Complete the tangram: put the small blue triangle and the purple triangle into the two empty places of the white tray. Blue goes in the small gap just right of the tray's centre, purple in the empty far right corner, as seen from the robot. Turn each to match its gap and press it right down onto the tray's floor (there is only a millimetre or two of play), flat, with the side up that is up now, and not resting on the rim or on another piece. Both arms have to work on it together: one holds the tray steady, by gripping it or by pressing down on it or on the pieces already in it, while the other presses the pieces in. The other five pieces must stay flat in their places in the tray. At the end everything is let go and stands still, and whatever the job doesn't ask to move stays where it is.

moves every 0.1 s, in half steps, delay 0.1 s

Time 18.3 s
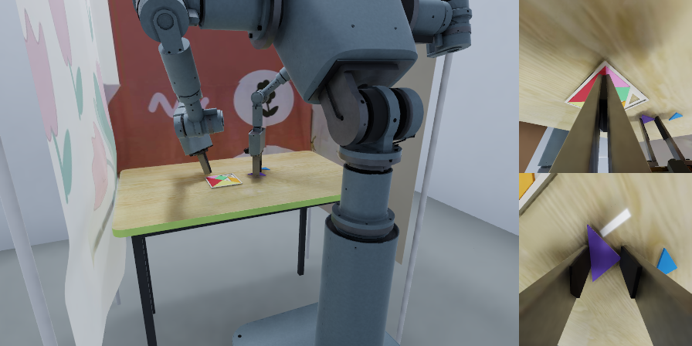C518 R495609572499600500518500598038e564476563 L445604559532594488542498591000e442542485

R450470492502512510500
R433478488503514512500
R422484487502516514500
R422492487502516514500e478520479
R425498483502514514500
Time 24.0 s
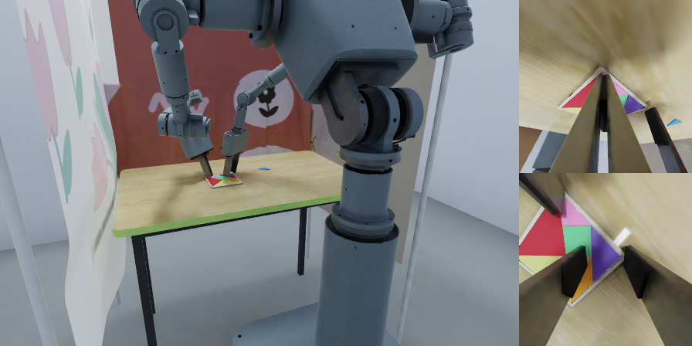C518 R466608568479598505539504592049e555483553 L446608561532594488539499592000e431541484

hold
hold
hold
L499500498
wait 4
R497502499500500500460
R497502499500500500460
R497500497500500500468 L500502500
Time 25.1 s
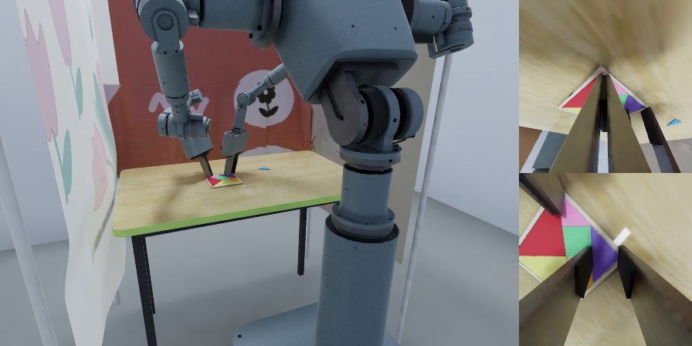C518 R466608568479598505539504592022e555483553 L446608561532594488539499592000e431541484

R495500498500500500487
R495500498
R495500498
R495500498
R497500497 L499502498
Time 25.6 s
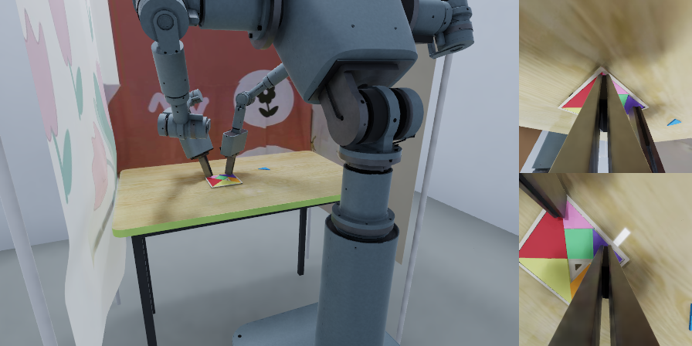C518 R464608568479598505539503592000e554484552 L446608561532594488539499592000e431541484

R497500497 L500502500
R495500498
R495502498
R495502498
R497500497
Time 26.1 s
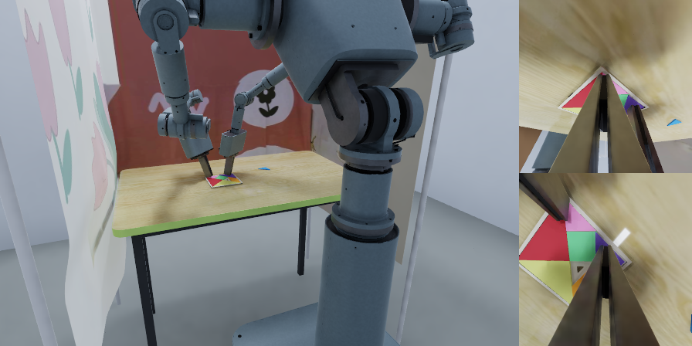C518 R463608567479598505539503592000e553485551 L446608561532594488539499592000e431541484

R497500497
R495500498e506522504
R494500496e509524505
R495502494
R498502496
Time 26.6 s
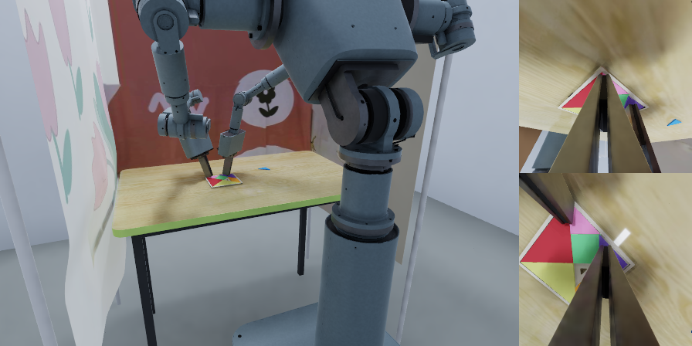C518 R462608566479598505538503592000e554488551 L446608561532594488539499592000e431541484

R500504500
hold
R500500500
R500500500
hold
